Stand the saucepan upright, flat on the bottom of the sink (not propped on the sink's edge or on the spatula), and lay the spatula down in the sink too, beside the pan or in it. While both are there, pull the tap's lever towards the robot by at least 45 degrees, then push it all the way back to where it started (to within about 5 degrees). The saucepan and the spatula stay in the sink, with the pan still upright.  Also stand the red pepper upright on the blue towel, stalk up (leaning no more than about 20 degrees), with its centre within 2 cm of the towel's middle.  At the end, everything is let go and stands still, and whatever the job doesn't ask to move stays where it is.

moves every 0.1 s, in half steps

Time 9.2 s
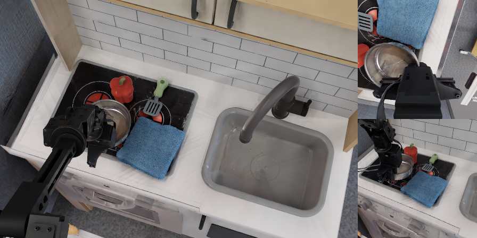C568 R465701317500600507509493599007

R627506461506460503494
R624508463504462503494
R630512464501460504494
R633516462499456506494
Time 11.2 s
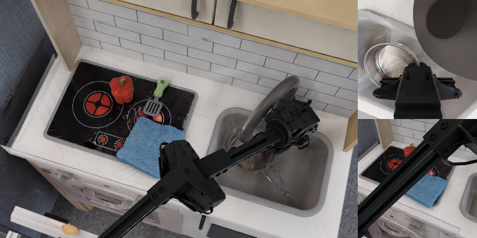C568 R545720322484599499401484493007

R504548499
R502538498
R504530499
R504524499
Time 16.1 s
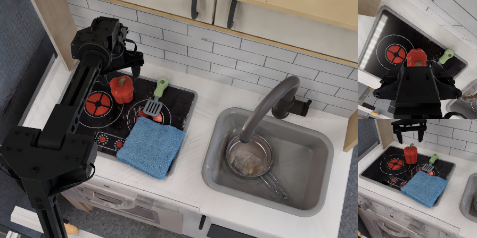C568 R470693350501600502404501474050

R499500496
R499500496
R499500496
R499500496
hold
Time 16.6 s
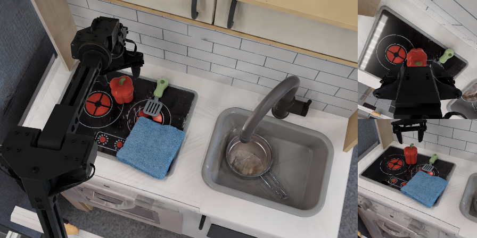C568 R470693350501600502403501475050

hold
hold
R499524496
R501548492
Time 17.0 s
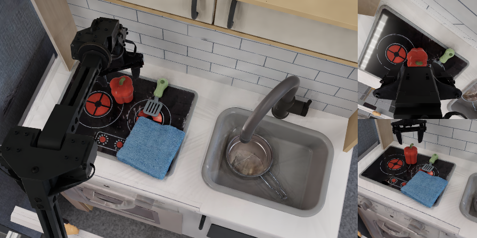C568 R469694349501600502403501475050

R501552494
R503546496
R502534500
R502528500
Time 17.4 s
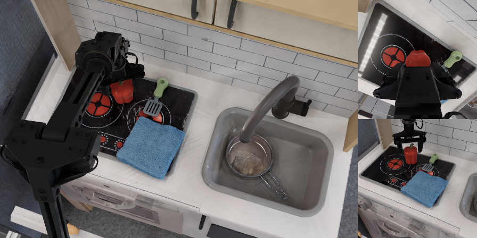C568 R469702349501600501403501475050

R502516502
R502508502
R502504502
R502504502
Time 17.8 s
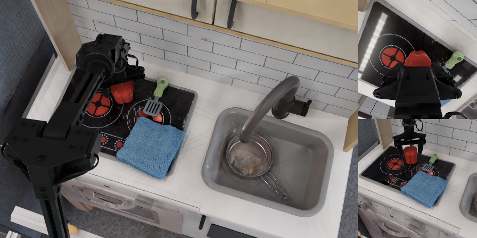C568 R469703348501600501403501475050

R502504502
hold
hold
hold
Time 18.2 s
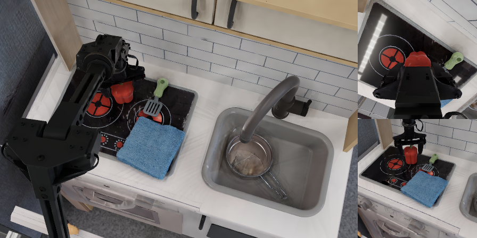C568 R469704349501600501403501475050

R500502500500500502482
R500502500500500502482
R502500500500500500489
R500500500500500500490
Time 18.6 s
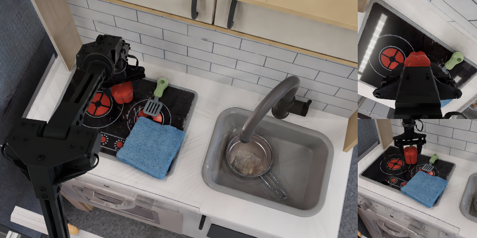C568 R469704349501600501403501475043

R500500500500500500490
hold
R499480504
R501458506
R500452500
R500450500
R500466502
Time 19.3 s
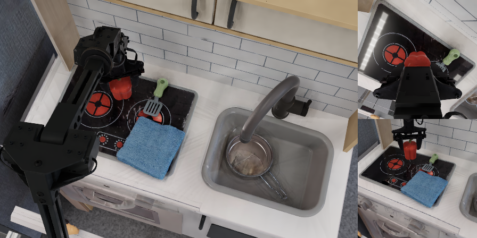C568 R469698349500600500403500475042

R502482500
R500492498
R500492498
R498494498
R498494498
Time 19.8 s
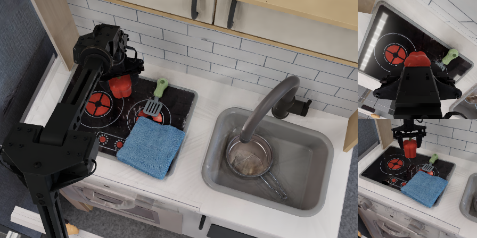C568 R469697349500600500403500475042

R500494500
R500496500
hold
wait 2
R514500476
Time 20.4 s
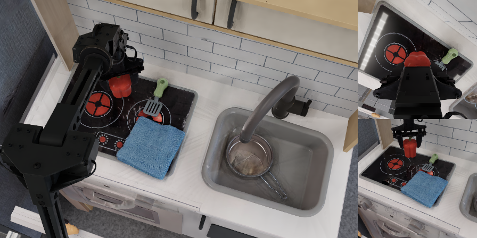C568 R469696348500600500403500475042

R529502454
R542500431
R554500417
R555496413
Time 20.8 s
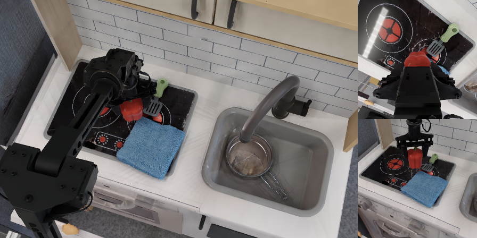C568 R475696336500600498404499473042

R552496417
R542506435
R531512450
R518526470
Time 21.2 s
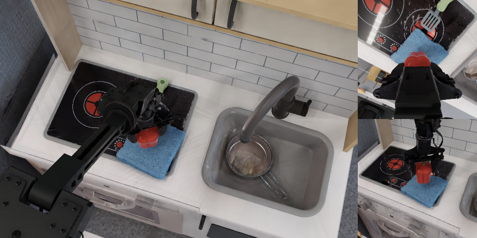C568 R483697322500600499404500474042

R510536487
R505532497
R503526496
R502518498
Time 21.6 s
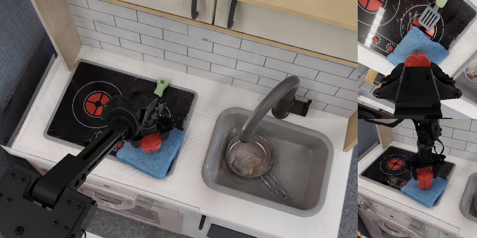C568 R484701321501600501403501474042

R502508498
R502506498
R502506498
R502506500
R502506500
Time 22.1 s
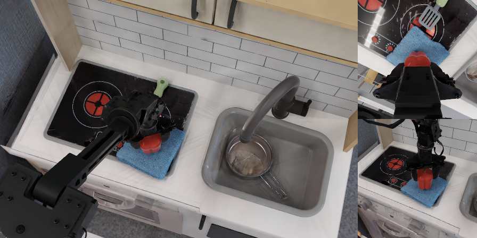C568 R484702321501600501403501474042

R502504498
hold
hold
hold
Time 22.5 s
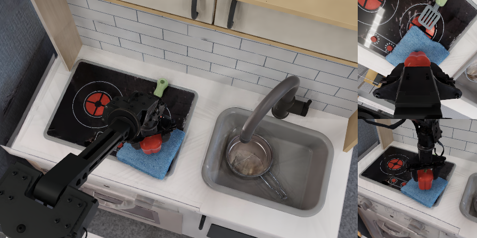C568 R485702321501600501403501474042

hold
R500500500500500500514
R500500500500500500509
R500500500500500500507
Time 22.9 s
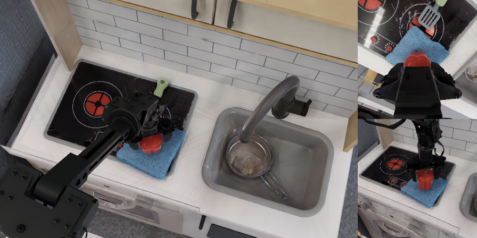C568 R485702321501600501403501474050

hold
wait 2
R502476502
R503450505
R497442506498502502500
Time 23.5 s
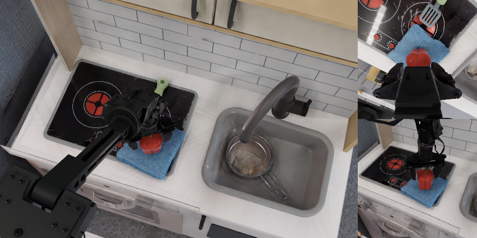C568 R485698320500600499403500474050

R496434512
R498460526500512500500
R498484542502522500500
R502510571500536500500
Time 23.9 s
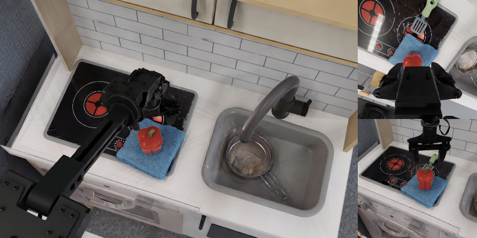C568 R487690327502600503401502489050

R503532591496546501500
R502542597495544503500
R501544593495542503500
R500542573494534501500
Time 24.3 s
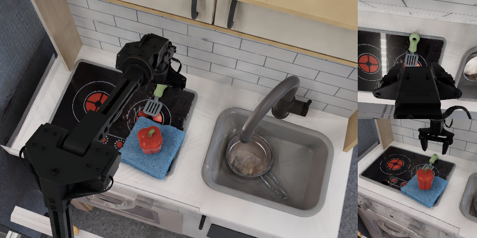C568 R489696345502600503402501519050

R496540554494524501500
R493538533496512501500
R493538519496506501500
R495524509
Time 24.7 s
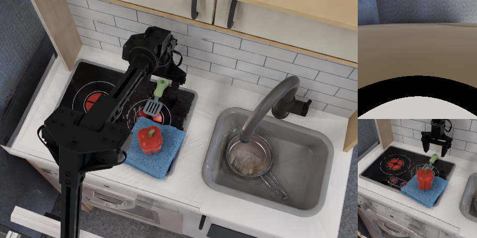C568 R489705353500600500405500531050

R493508505
R493498505
R493496505
R493496505
R493496505
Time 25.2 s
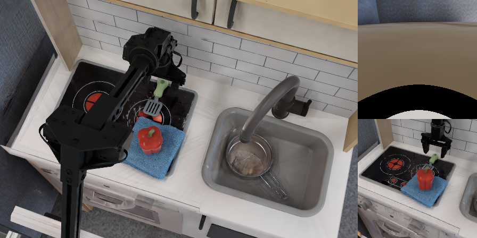C568 R489705353500600499405500532050

R495498503
hold
hold
hold
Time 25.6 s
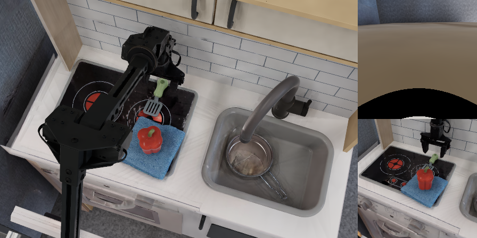C568 R488705353500600499405500532050

R498518498500500500489
R497534493500500500489
R497538492498500500494
R497536492
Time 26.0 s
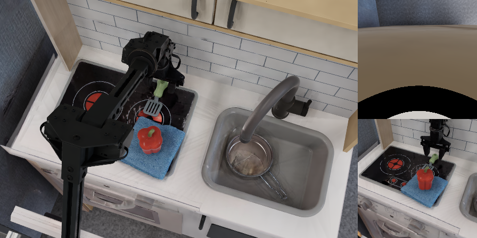C568 R489709354501600502405500532040

R499528496
R499524496
R499516494
R499508496
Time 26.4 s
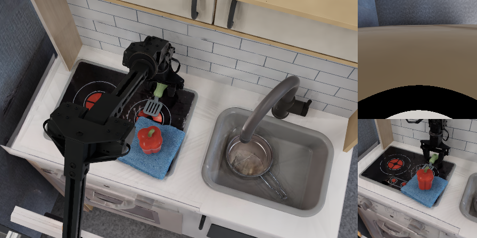C568 R488712354501600502405500532040

R501504496
R501504496
R501504496
R501504496
R501504496
R501504496
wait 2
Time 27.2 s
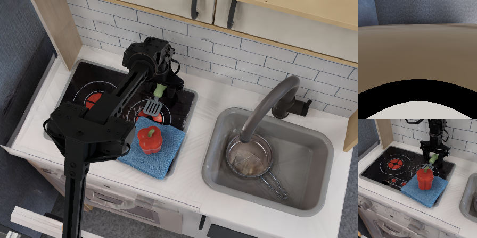C568 R488713353501600501405501532040

hold
R500500500500500500468
R500500500500500502468
R500500500500500500481
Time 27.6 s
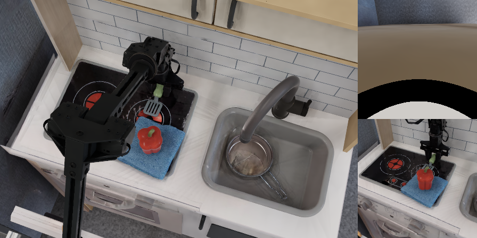C568 R488713353501600501405501532022

R500500500500500500487
R500500500500500500487
R500500500500500500487
R501476504
R501450506
R500438502
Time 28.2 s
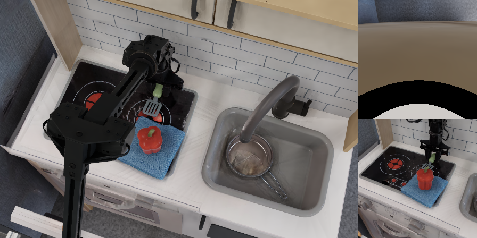C568 R488710353500600498405500532022

R502430502
R502454502
R502480500
R500492498
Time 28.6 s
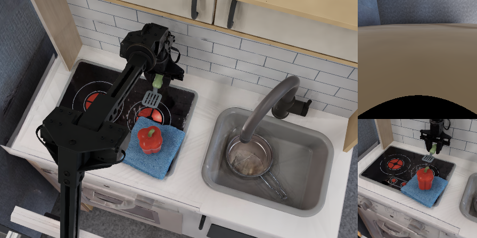C568 R488703354500600500405500531022

R501496496
R501496496
R500494498
R500496498
hold
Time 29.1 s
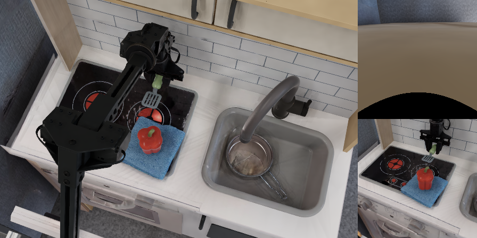C568 R488703353500600499405500531022

hold
R513488480500498500490
R528480458
R544464433504496501490
R558454419
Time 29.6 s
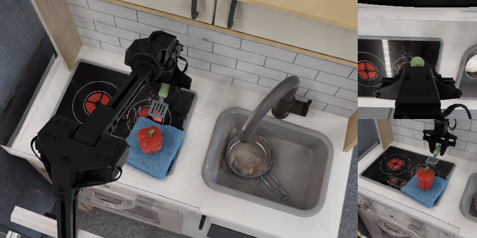C568 R493698344500600500404500528022

R565450410506500499490
R566454404508498499490
R569468397506500501490
R573476397506500499490
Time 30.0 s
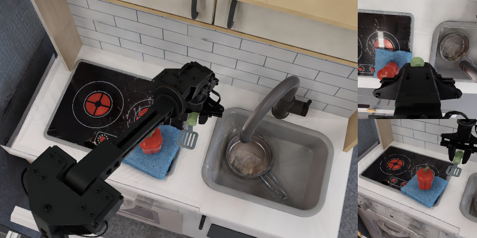C568 R507689325502600503403501523022

R579490398508498501490
R585502401508498501490
R590518422506500501490
R592530446504500499490
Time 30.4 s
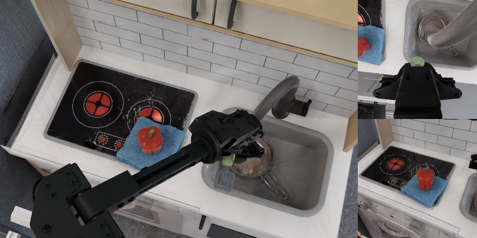C568 R522689308501600505402500518022

R594544475502496498490
R592554491500494500490
R594566521498492502490
R595574546494490501490
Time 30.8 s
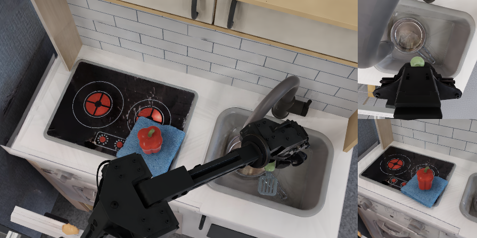C568 R542698310503600506401502515022

R581586556493488503490
R569594556491488505490
R546596543491490505490
R528596532495492503490
